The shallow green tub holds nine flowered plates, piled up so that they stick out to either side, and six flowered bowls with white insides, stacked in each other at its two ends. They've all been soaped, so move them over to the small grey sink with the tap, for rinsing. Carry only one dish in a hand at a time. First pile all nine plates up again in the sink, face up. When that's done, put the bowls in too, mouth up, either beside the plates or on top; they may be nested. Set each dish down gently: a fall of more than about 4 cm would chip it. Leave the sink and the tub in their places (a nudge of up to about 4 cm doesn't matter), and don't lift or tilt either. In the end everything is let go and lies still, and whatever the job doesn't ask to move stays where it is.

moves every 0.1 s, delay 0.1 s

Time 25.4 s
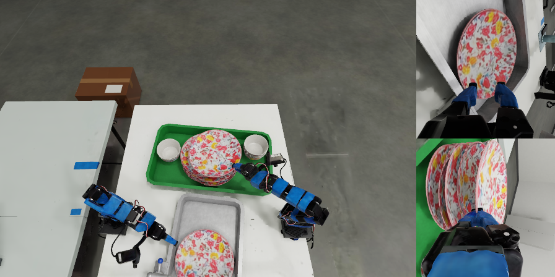C558 R520692344429541557530591473002 L469704278566568468442573535029

L494511503502499506500
L494512503503500506500
L494512503503500506500
L494512503502499506500
L496508502502500504500
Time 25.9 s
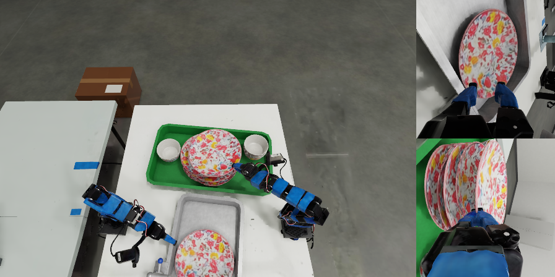C558 R520692344429540557530591473002 L468706278565570469440572536029

L498505501
L499503501
hold
L499502500
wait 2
R501498490500497500499 L495497510500496501500
R503496480500495500499 L490494519500493501500
R503498470499491500499 L490490528498488498500
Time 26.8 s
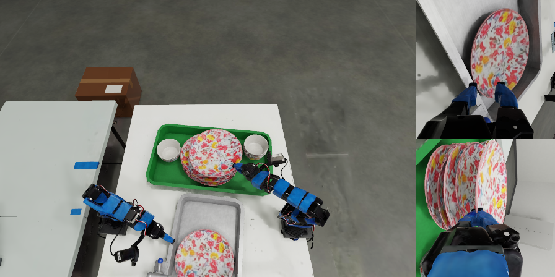C558 R521690342428539556530592474002 L464707282562574473435567536029

R502501463498488499499 L490491534498484498500
R501502470499490499499 L493493527499487498500
R501503471499489500499 L497494524498486497500
R501507466498486499499 L497497527498484497500
R499507472498488499499 L499497522499487497500
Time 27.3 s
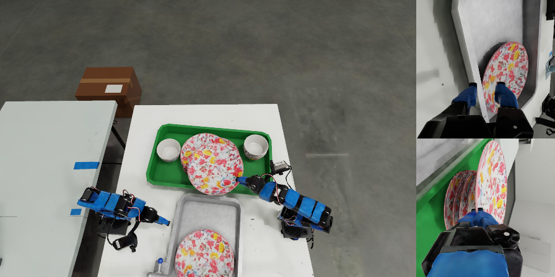C558 R522691325419542541536591479002 L460705296567573487429568519029

R498508472498487500499 L501497522499486496500
R498511467498485499499 L502498528498482496500
R498510476498489498499 L502498519499487496500
R498509477499489499499 L503497519499487496500
R497512471498485498499 L505496526499483494500
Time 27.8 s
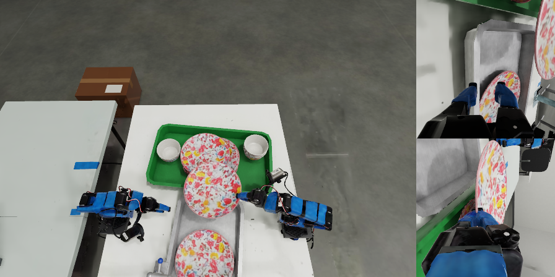C558 R521693313412541524539591485002 L460705306571571501429571502029

R496514464498482497499 L508494532500480492500
R496514465498482497499 L509495533500481492500
R495514465498482497499 L509496535500481493500
R494512464499482498499 L509496537500481492500
R494515464499482496499 L509496538502482492500
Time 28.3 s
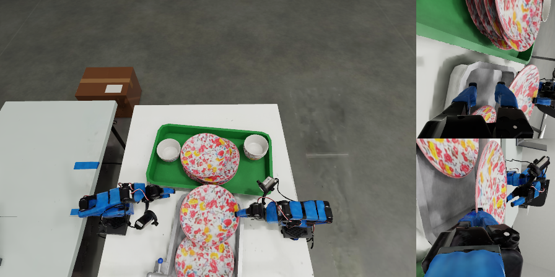C558 R518698296410543495543590496002 L465702323577559526444581483029

R495518465499483495499 L510496538502484491500
R497515476500489495499 L506498526501489494500
R497516479500491495499 L506499524502491494500
R496515478500491497499 L507497526503491492500
R496515478500490497499 L506499525502491494500
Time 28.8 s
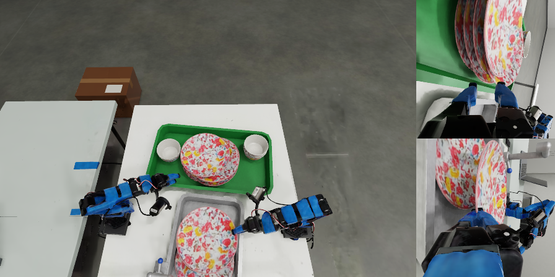C558 R516703283414545476546589505002 L468703336575550543456587476029

R497514482500493496499 L505499520502493494500
R498511487500495497499 L504500516502494495500
R498509489500496498499 L503499514502495495500
R498508491500497498499 L502498513502496495500
R499508492500497498499 L502498511502496496500
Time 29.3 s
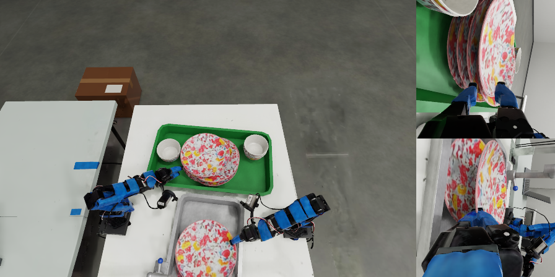C558 R514708277418548469548587509002 L470704343575543550464590475029

R499507493 L502498510502497496500
R499507493500497499499 L502498510502497496500
R499508493 L502498510502497496500
R500506494 L502497508501497497500
R500504497 L501497506501498497500
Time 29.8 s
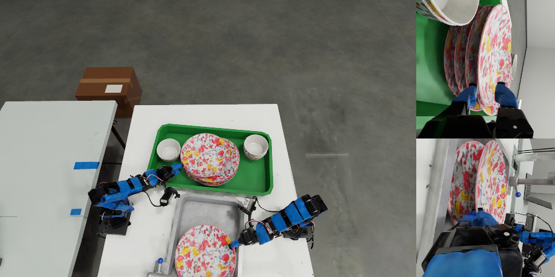C558 R514710274419548466548587510002 L470705346574540553467591476029

R500502498 L501496504501499498500
R500501499 L501495504
R501502499 L500496504
R500502499 L500496503
R500502499 L500497502
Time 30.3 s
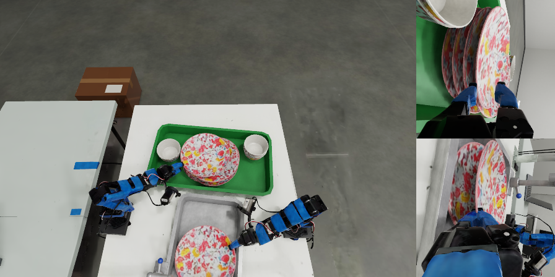C558 R514711274420549466548587510002 L471705347574539554469592476029

L501498501
L500498501
L500499501
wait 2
R498505498501499499499 L503506501498500501500
R496511497501500497499 L506513503496500503500
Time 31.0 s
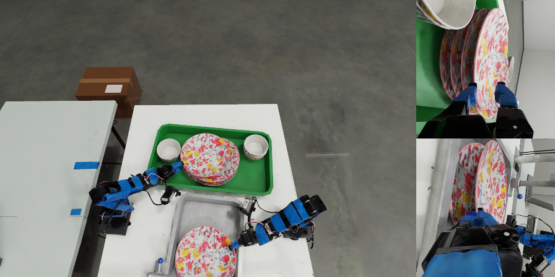C558 R513711274420549466548587510002 L471705348574539554469592475029

R497512498 L506513503497500504500
R500512500 L505509503
R500511500 L507505504
R501512500 L508503505
R502509501501500498514 L510502506501501500487
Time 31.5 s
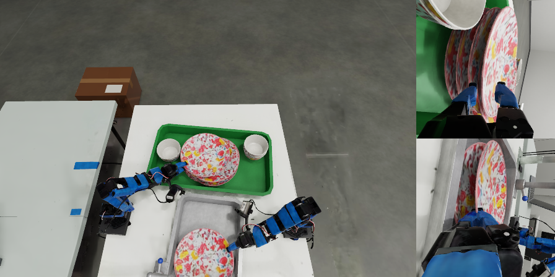C558 R512716273420549465549587511002 L474709350573543553467590473029

R503505502501500498513 L509504506501500500487
R502506501503500492526 L505503502500500500475
R502508501506500485518 L502501500500500501482
R501508501507500483511 L501496499500501500492
R501507500507500483500 L500494499
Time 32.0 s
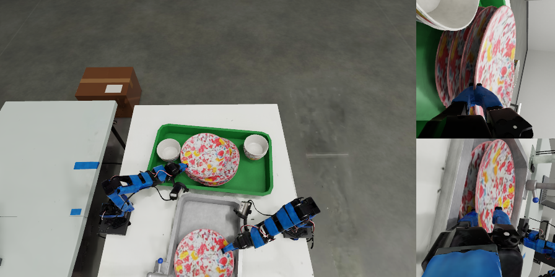C558 R512718273428562468561578515029 L477709352573542554468591473002

R502507501507500483500 L500489499501501500500
R503509502507500483500 L500482499503501498500
R504510502507500482500 L501475499504501497498
R506512502508500481500 L501471499505501496499
R508510503508500481500 L502466500506501495499
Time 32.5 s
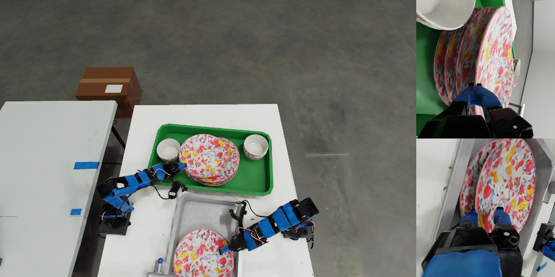C558 R512719272445579475577560522029 L475705351572545553465589471002

R510509504508500481500 L504461501506501494499
R512503505505500488500 L504469501506501494499
R513498505503500494500 L503479501505501495499
R515494506501500497500 L503487501504501496499
R516490506500500500500 L503486501504501496499
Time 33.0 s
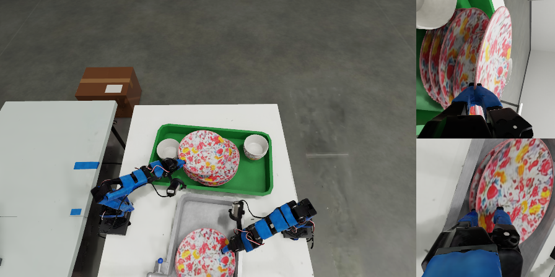C558 R515718274458589480585546525029 L475699351572544553466590472002

R515489506500499502500 L503486500505501496499
R512491504500499502500 L503486501504501496499
R511496504501499500500 L502489501503501496499
R511499504501499499500 L502493500502500497499
R510500504501499499500 L501498499
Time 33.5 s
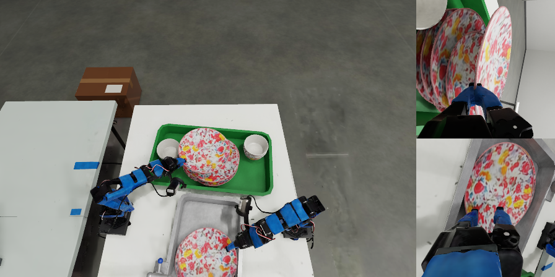C558 R518710274450583477580555524029 L476696352574540554468592475002

R510501504502499498500
R510502504502499498500
R510501504501499499500
R509503504502499497500
R507506503502499496500
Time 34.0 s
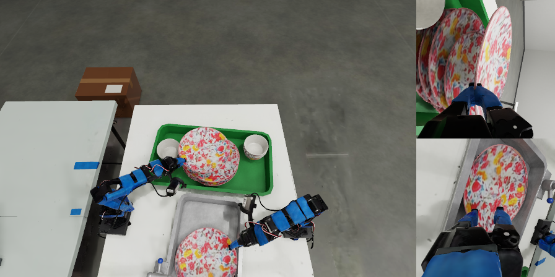C558 R520707275446580475577559523029 L476695352574540554469592475002

R506508503502500496500
R506508503502500495500
R506508503503499495500
R505508502502499496500
R505507502502500496500
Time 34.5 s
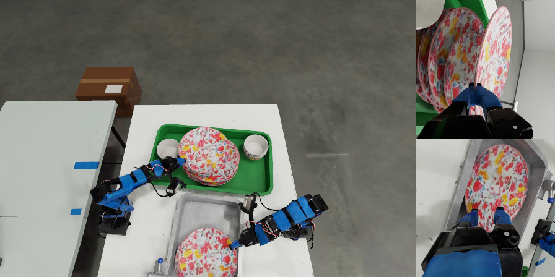C558 R520708275447581475578558523029 L476695352574539554469592475002

R502503501
R502502501
hold
hold
hold
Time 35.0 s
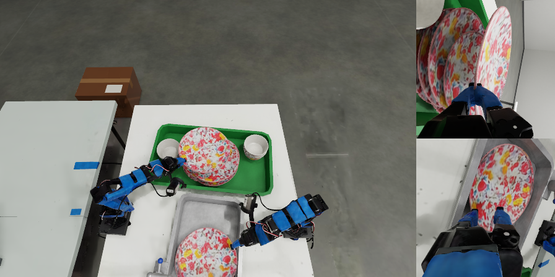C558 R521709276449583476579556524029 L476695352574539554469592476002

R506495509500503500500 L497497490500503501499
R511490517500506501500 L495494479500506501499
R513487525499510503500 L494496469500509501499
R513487531499514504500 L494501464499511502499
R511487529499514505500 L494502467499511503499
R508491526500514506500 L495504467499512502499
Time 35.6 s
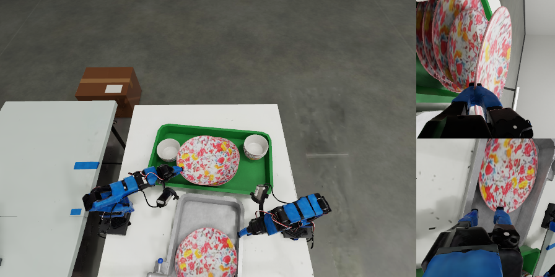C558 R528704287445582484581557512029 L474692337581539543466592481002

R506494526500514506500 L496506465499513502499
R505495524501514505500 L497508467499513503499
R503494524500515505500 L498508468499513502499
R502495526501516506500 L498510466499515503499
R501496521501513505500 L498510471499512503499
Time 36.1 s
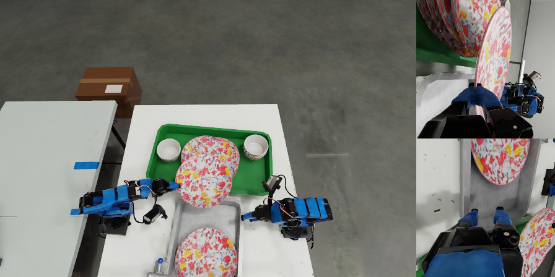C558 R531701298436577499577564493029 L473694320589540522461592489002

R500497523501514505500 L498511471499513503499
R499496527502516506500 L498512467499515504499
R498496522502513506500 L499510474499512503499
R497495523502513506500 L499510474499512503499
R495494529503516507500 L500511468499515503499
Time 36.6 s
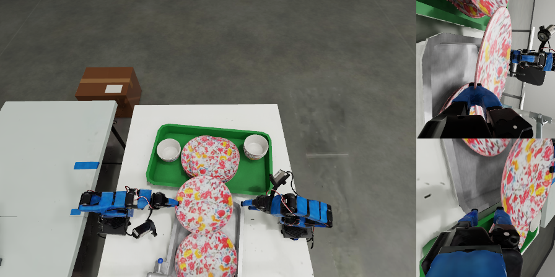C558 R530700309431571515568570479029 L473698307591542502458591498002

R496496524502513505500 L499510474499512504499
R496498526503512504500 L499513476500511505499
R494497533504515506500 L501515470500514505499
R496499528502512504500 L500513473500512505499
R496502528502511502500 L501514475500511505499
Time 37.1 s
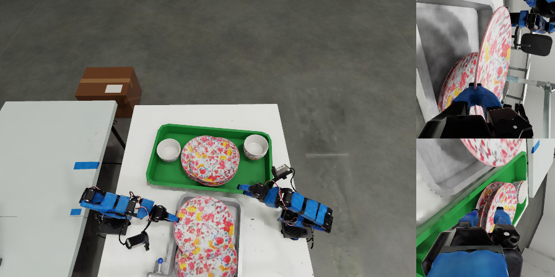C558 R527697322429562534554578470029 L473702292587545481456589508002

R495502530504511504500 L505512475500510503499
R496503528503510503500 L504512475500510503499
R497502523502508502500 L503511481500507503499
R498503518501506502500 L503510486500505503499
R498503516502505502500 L503509489500504502499
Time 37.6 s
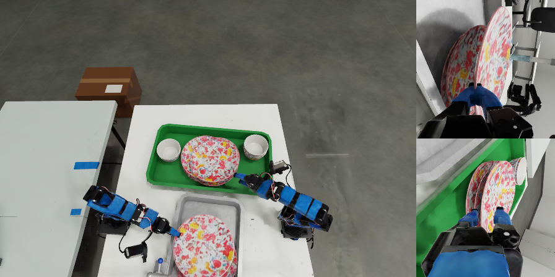C558 R525700333432558545547581466029 L475706282583546469456589514002

R499502514502504502500 L502508491500503502499
R499501511501504501500 L502507493500502502499
R499501510501503501500 L502506494500502502499
R499500510502503502500 L503506494
R499499511502503502500 L502506494500502501499
